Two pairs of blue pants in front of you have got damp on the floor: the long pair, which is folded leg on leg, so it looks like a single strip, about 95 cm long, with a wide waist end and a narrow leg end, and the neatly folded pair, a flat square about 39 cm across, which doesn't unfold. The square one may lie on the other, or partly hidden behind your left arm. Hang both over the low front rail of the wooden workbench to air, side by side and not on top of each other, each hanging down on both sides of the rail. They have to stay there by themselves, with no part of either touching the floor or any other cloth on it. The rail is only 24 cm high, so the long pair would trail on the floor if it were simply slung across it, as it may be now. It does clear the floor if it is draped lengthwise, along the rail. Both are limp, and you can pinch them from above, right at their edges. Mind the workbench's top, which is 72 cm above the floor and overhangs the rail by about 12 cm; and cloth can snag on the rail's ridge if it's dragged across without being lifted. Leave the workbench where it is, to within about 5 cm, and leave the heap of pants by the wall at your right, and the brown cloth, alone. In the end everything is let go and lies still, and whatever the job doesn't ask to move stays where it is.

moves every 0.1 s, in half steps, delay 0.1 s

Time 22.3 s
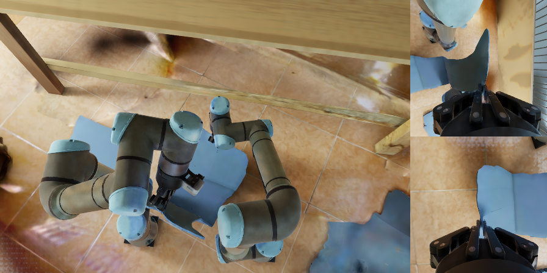C566 R521825392500600500446500416009 L472721292472586458452449429007

R611420475500534500491 L493526524507532494493
R613418474502532500492 L491526524507532494493
R617422474502534500492 L490528531507534494493
R621424475502532500492 L489530535507534492493
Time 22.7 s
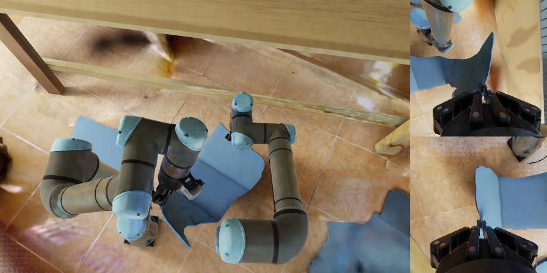C566 R539812387500600500431500427009 L471725296468589466438454437007

R628434476500534500492 L489536545506534491493
R632440477500534500492 L488538550506534491493
R636446476500534500492 L487542558506534491493
R640448477502534500492 L486542560506532489493
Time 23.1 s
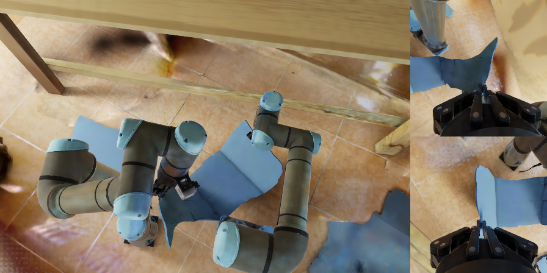C566 R565800382500600500416500446009 L469732305467592479421461452007

R642450477502534500492 L486542562505532487493
R642450477500534500492 L484542561505534487493
R642450477500532500492 L487544564506534489493
R640452477500532500492 L487544566506534489493
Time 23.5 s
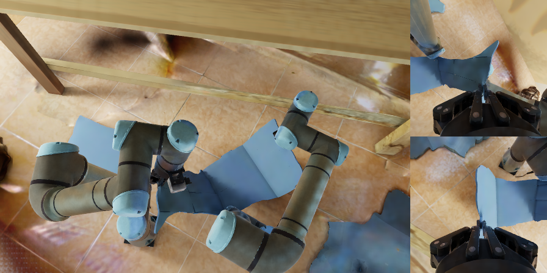C566 R591790378500600500406500465009 L466740316471595489410469469007

R643458479500532500492 L488548580505532487493
R643462482500532500492 L490550588505530485493
R648468486500530500492 L491554604503528485493
R649470488500528500492 L493556612501526485493
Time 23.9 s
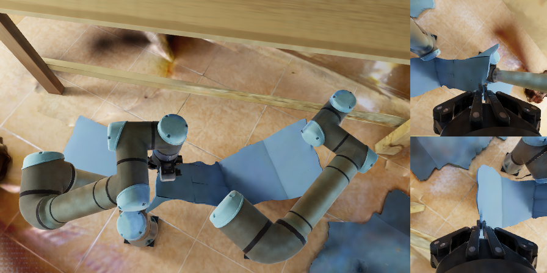C566 R618783374500600500401500485009 L465749332479598497403478487007

R651472489500526500492 L493560622501526485494
R649474490500526500492 L495562622501526484494
R643478491502526500492 L497558623503526485494
R635480490504524499492 L497556625503526487494
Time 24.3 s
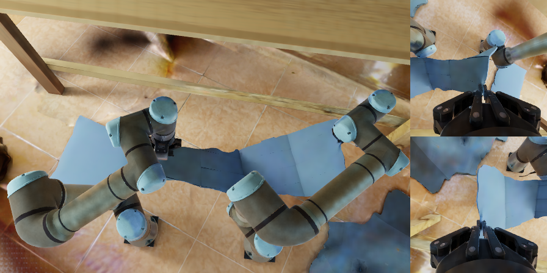C566 R645778372500600500400500502009 L464760354489599500401489503001

R620484496510522500492 L502550628508524490500
R608486498514522499492 L505546632512522489500
R592490501518520498492 L512538634516520490500
R584494503520520498492 L512534636519520492500
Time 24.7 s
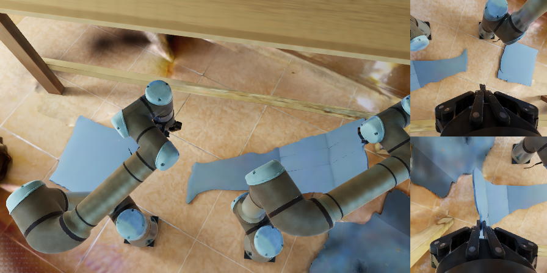C566 R665776371501600508401500516009 L465768378496600508402495517000

R579496506520518500492 L514532638519518494500
R577496508520518500492 L514532636519518494500
R569494527520514498492 L515526634517514494500
R560496543520512498492 L515522630516512497500
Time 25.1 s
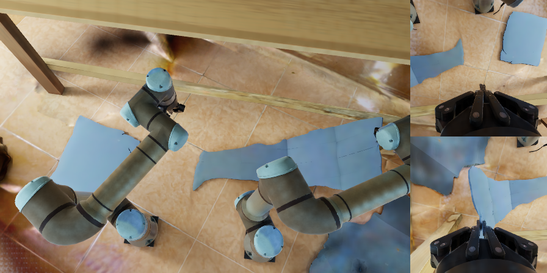C566 R679775373503598520404498526009 L468773403502598521404496528000

R546496574516508497492 L514512628514506497500
R539496592514504499492 L515506623514504497500
R527498611512502498492 L515500620512502498500
R526498613510500498492 L516500617510502498500
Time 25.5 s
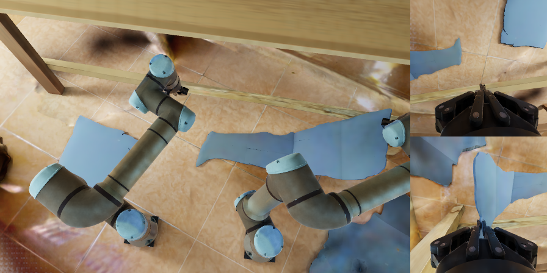C566 R687775388505595529405496529008 L472775426505596529405496531000

R519500610504500499493 L515500609502500500500
R520500604498500500493 L515502603
R517504592488500502500 L513504593488500502500
R516506589484500503500 L512506589484500503500
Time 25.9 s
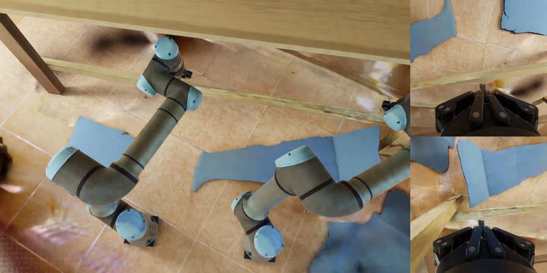C566 R690774408505596529405497530000 L475775445505596529405496531000

R500500500500500500500 L500500500500500500500
R500500500500500500500 L500500500500500500500
R498496488 L498498488
R505496525 L504498528
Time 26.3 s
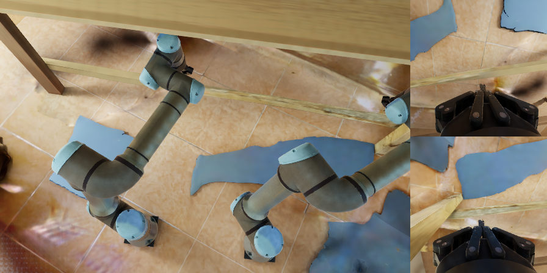C566 R691774412505596526404497529000 L476774450505597526405496531000

L498504498
hold
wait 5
R497502486 L499502484
R492506473500498500500 L500502469500498500500
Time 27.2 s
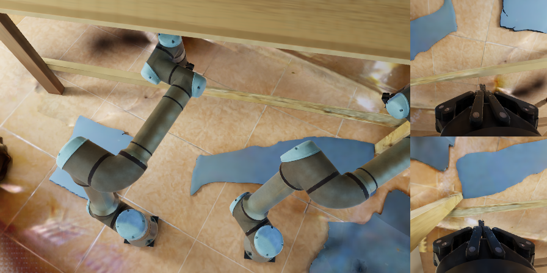C566 R691775411505597526405497530000 L475775449504597525405496531000

R485512438500494498514 L503506434500494498514
R478518415500492498508 L504510409500490498508
R474528395498490498516 L506520380497488496517
R472536394496490499500 L508528370495488497505
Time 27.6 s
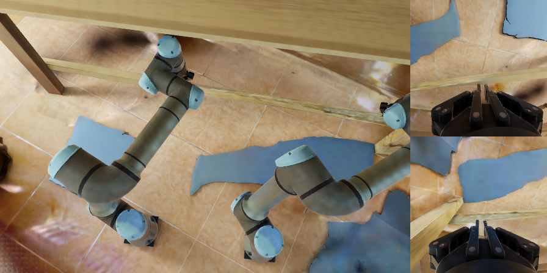C566 R688777399505597526404498526011 L475776436504597525404497527010

R478554413490488500516 L516548368491488498516
R484562432488488500508 L521560373488488500509
R492578463484488501514 L527578382484488501515
R495584475482488502508 L529588384482488502508
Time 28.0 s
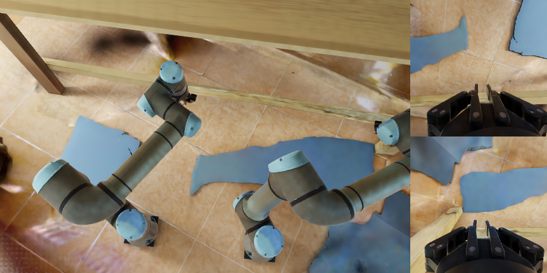C566 R684787384503598520402499519025 L478785413503598520402499520024

R497588486480488500515 L532594387480488502515
R497592486478488503508 L532594389480488502509
R498594488480488502515 L531598392480488502515
R498596490482490504508 L529600394484490501509
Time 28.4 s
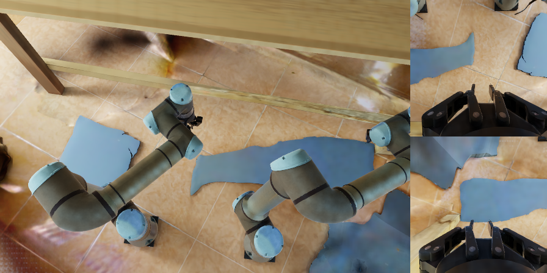C566 R684805381501600506401500511040 L484805390501600506401500511040

R499602494488492500508 L525608403488492500508
R499606496490494502500 L520612410492496500500
R498602500494496501500 L513608426
R498592502 L509598437
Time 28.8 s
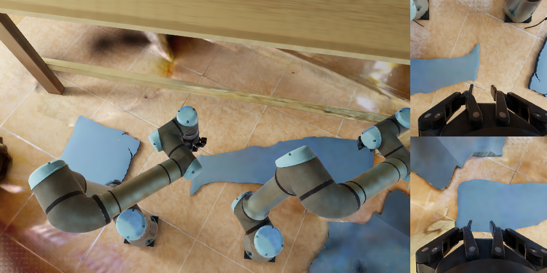C566 R683821380500600500400500507048 L487822375500600500400500508048

R498568502 L506572458
R500550500 L504552469
R500524500 L503522487
R500512500 L501510494
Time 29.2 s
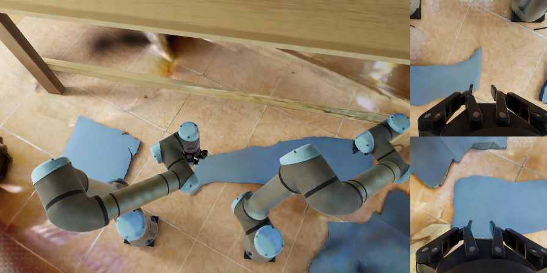C566 R683833380500600500400500507048 L488835367501600500400501508048

hold
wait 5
L502514502
L505528503
L509562504
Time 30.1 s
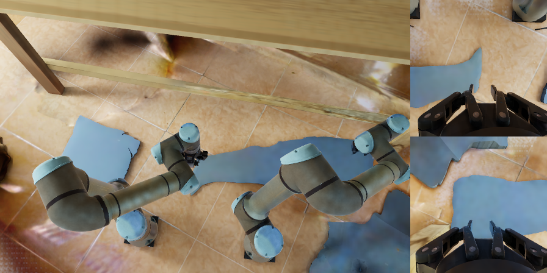C566 R683833380500600499400500507048 L489837367501600500400501508048

L509586506500502502500
L509600506
L509596506
L507576505
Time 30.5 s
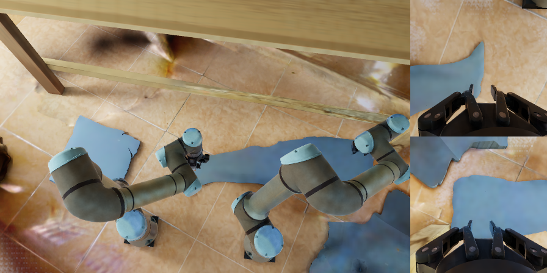C566 R683833380500600499400500507048 L491851368500600500400500508048

L504560501
L500536500
L498526498
L498514498500502502460
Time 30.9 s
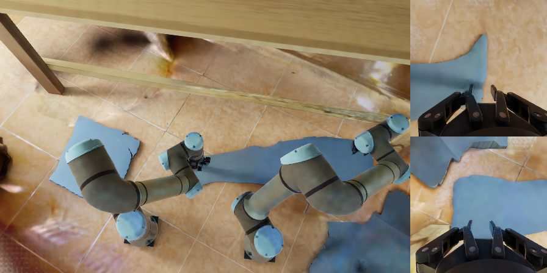C566 R683833380500600499400500507048 L492861369500600500400500508048

L498510498500502502460
L500506500500500500460
L500502500500500500468
L500502498500500500484
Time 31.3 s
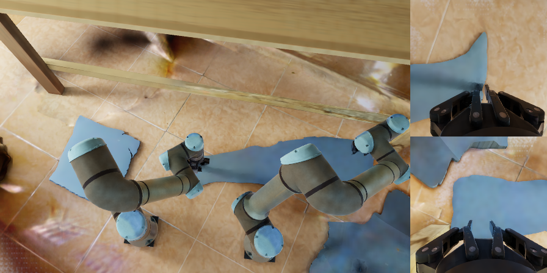C566 R683833380500600499400500507048 L492863369500600500400500509012

L498502498500500500488
L500500498500500500488
L500500500500500500488
hold
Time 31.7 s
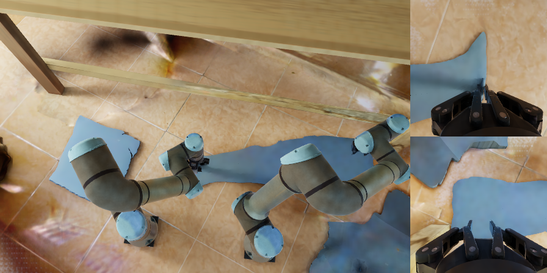C566 R683833380500600499400500507048 L491863369499600500400499509012

hold
hold
L492500500
L484498499
L461498498
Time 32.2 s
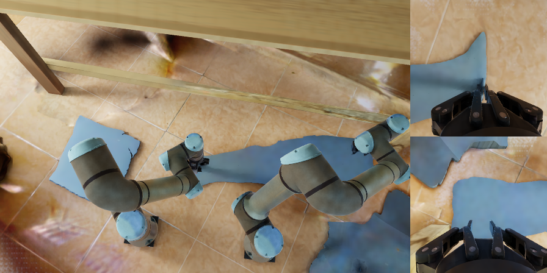C566 R683833380500600499400500507048 L490863369499600500400499509012

L446498497
L425500495
L419498494
L413498494
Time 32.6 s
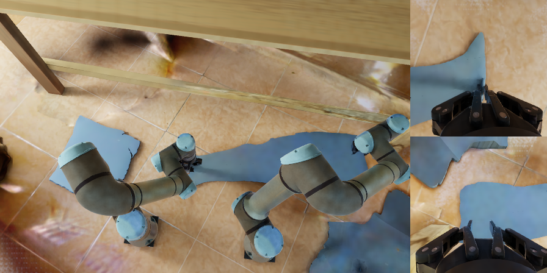C566 R683833380500600499400500507048 L481862368499600500400499509011

L415498493
L421500494
L430500496
L450500496
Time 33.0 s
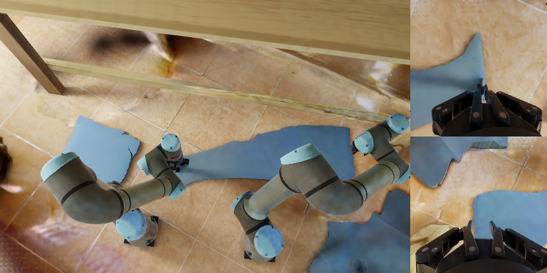C566 R683833380500600499400500507048 L465862367500600500400500509010

L462500496
L483500495
L491500498
hold
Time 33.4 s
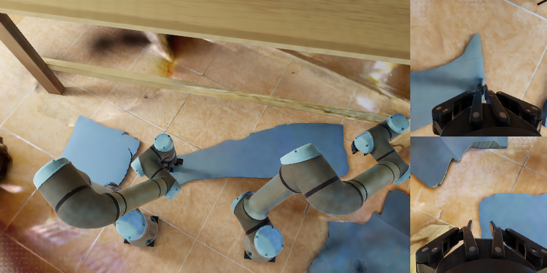C566 R683833380500600499400500507048 L460862367500600500400499509009

hold
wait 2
R496502499 L493500497500502498491
R491502498 L489500498
R480502494 L479502496500504498491
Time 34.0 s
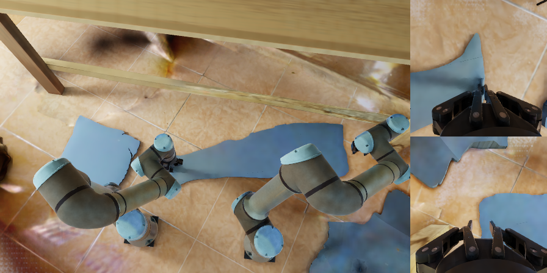C566 R683834380499600499400499507048 L459862367500600500400500510009

R474498491502502500500 L473502495498504500491
R465498487 L461502492500508500491
R460498486502504500500 L457502491500508500491
R458498484 L453502489500510500491
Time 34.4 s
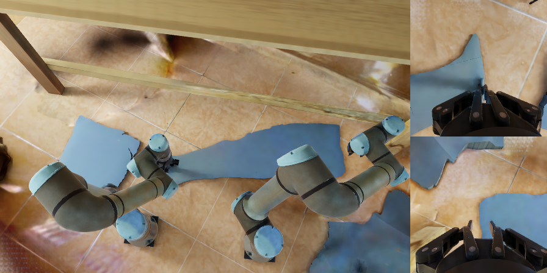C566 R677834378499600500400499508048 L454862366500600500401500514009

R458498486500504498500 L453502491500508500491
R458498486 L451502492498508500491
R458500486500504498500 L453502491500508500491
R458500484 L453502491500510500491
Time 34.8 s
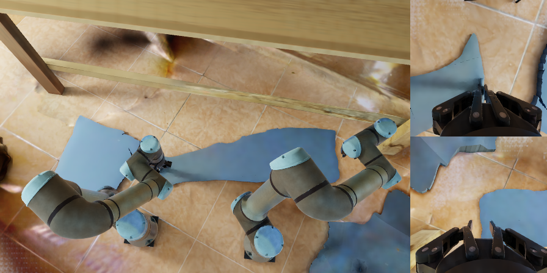C566 R669834375500600500400500510048 L445862365500600500402500519009

R458500484502504500500 L455502489500510498491
R462498485 L458502492500508498491
R465498489 L463500491498506500491
R476498493 L474500493500506500491
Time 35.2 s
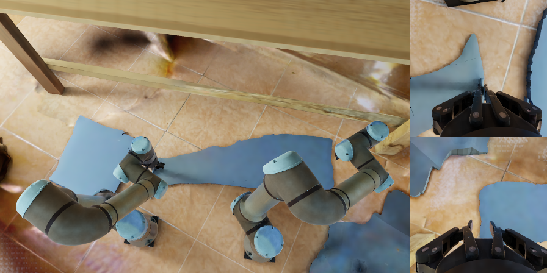C566 R662834373500600500401500511048 L438862363501600500403501524009

R483500495500502500500 L481500496
R493500497 L492502500
L496502499
hold
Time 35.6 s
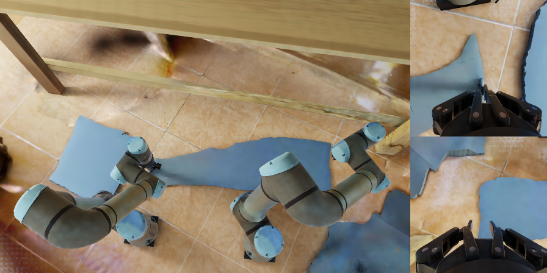C566 R660834372500600500401500512048 L435862363501600500403501526009

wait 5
R499510504
R500520508
R497546517500498500500
R497566523500496500500
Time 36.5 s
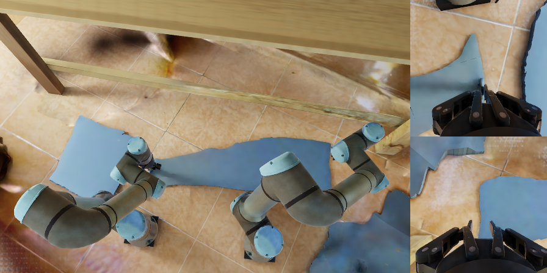C566 R660837373500600500401500512048 L435862363501600500403501526009

R494584528500494500500
R494588530498494500500
R493584526
R494574522498496502500
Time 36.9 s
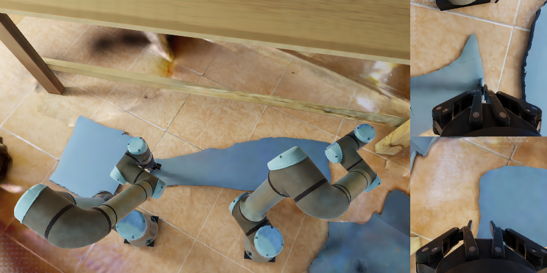C566 R660852378501600500400501509048 L435862363501600500403501526009

R496558511
R497546507
R496530501
R496522501
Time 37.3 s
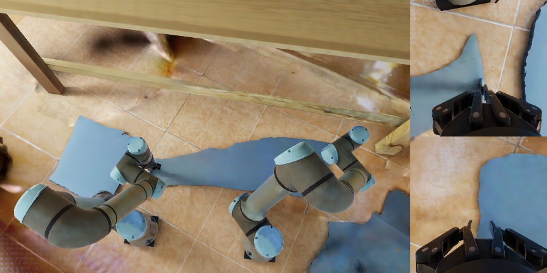C566 R659861380500600500400500508048 L435862363501600500403501526009

R498512500500500500460
R498510502500500500460
R498506500500500500460
R498506500500500500470
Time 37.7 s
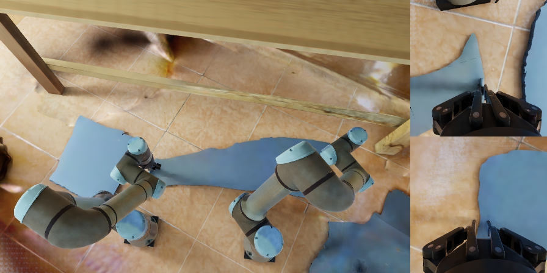C566 R659862380500600500400500508016 L435862363501600500403501526009

R498504500500500500485
R496504501500500502490
R496504499500500502490
R496504499498500502490
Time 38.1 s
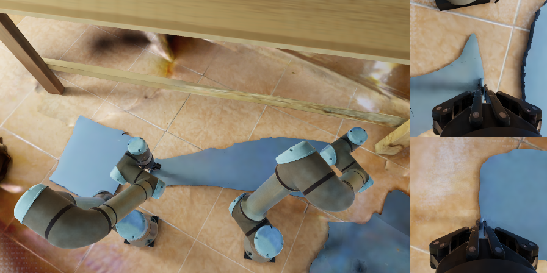C566 R660862380501600501400501508011 L435862363501600500403501526009

R496504499
R496504501
R496504501
R496504501
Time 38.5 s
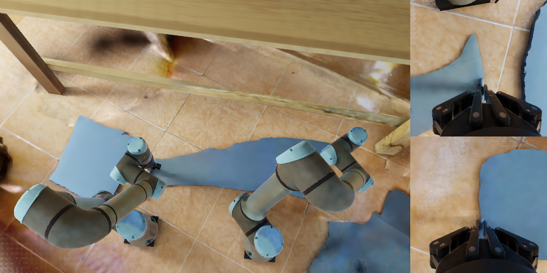C566 R660862380500600500400500508011 L435862363501600500403501526009

R496502501
R496502501
R496498499 L504494499
R493492495 L506488499
R491476488 L510472498
R490466482 L514460499500498500491
R489452476 L520444500
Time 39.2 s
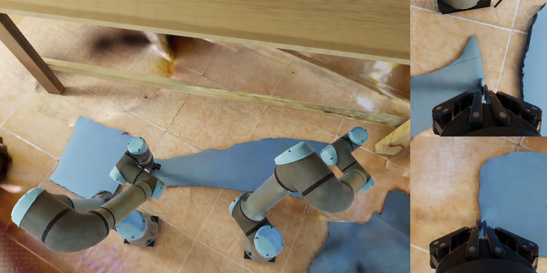C566 R659858378501600500400501508011 L435859362500600499403500525009

R488446474500500502490 L523436501502498500491
R495430477502502502490 L527420513504500499491
R502422481505504503490 L529410523506502501491
R516404487507506503490 L534398536508504500491
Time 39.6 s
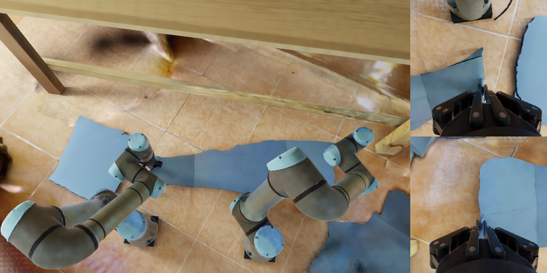C566 R659848374500600501400500509011 L439848362500600500403500525009

R524392489508506500490 L533392542508506500491
R531384492508506498490 L535386550510508500491
R533384491508508498490 L533384550510508500491
R533384493510508500490 L535384550510508500491
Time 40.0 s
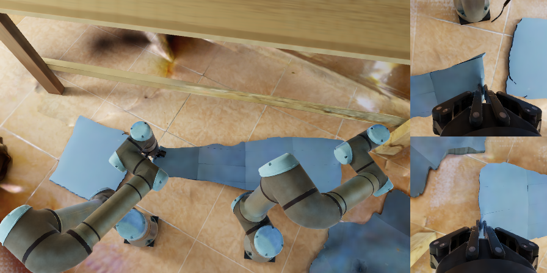C566 R663829372500600506401499513011 L445828370500600506404498528009

R533384493510508500490 L535384550508506500491
R533382493510506500490 L535384550508508500491
R533382491508508498490 L533384550508508500491
R533384491510508498490 L533386550510508500491
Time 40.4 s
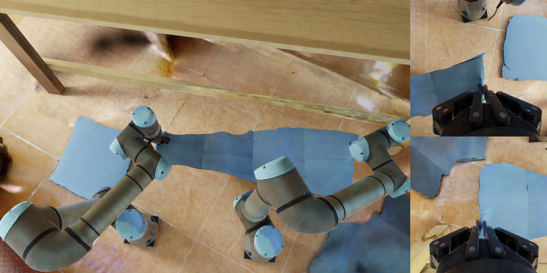C566 R669805370500599512402498518011 L452804380501599512406497533009

R533388493510508498490 L535388552510508500491
R534402497510508500490 L537402560510508500491
R535412499510508500490 L540412565510508500491
R536430505512510500490 L542432575510508500491
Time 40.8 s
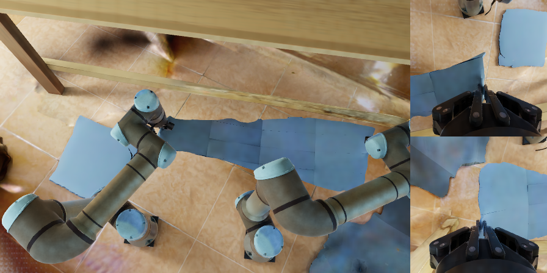C566 R675786370502598518403497524011 L459786391502598518408495538009

R538442506512510500490 L543440581512510500491
R535458509510508500490 L541456579512510500491
R532464508510508498490 L535462570512508500491
R524476505508506498490 L525474550508506498491
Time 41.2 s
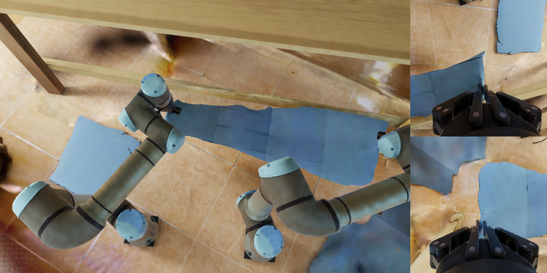C566 R681777371503597525404496529011 L466777404504597525410492543009

R517482505506504499490 L516480536504504499491
R509492502 L508490517
R504498501 L504496509
hold
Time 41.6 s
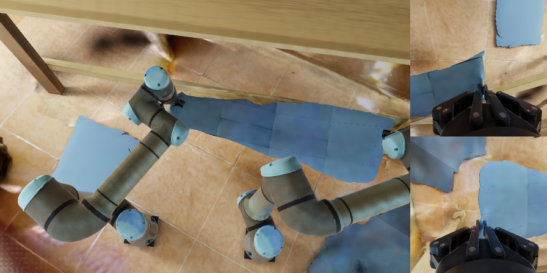C566 R683775371504596527405496530011 L468774408505596527411492544009

hold
hold
hold
hold
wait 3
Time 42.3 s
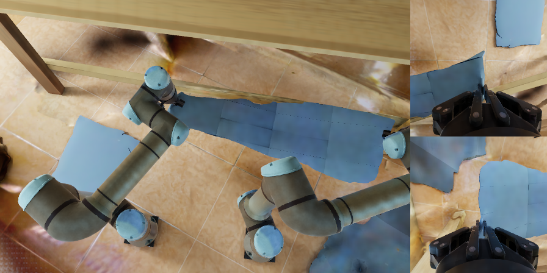C566 R683775371504596527405496530011 L468774409505596527411492544009

hold
R502500510 L502500510
R504500522 L502500520502500500491
R510500547502500500490 L507498545504500499491
R513498565504502499490 L509500563506500499491
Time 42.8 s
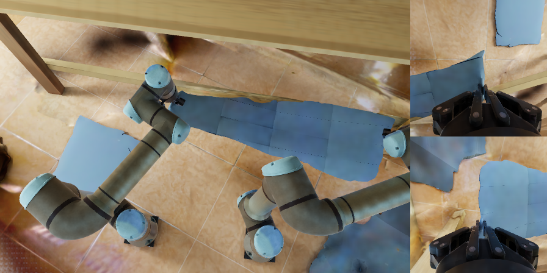C566 R684775374504596528405496530011 L469774411505596527411492544009

R518498588506502499490 L514500589506500499491
R519498600506502499490 L514500599508500498491
R520500606 L516500605
R519502602 L515502601
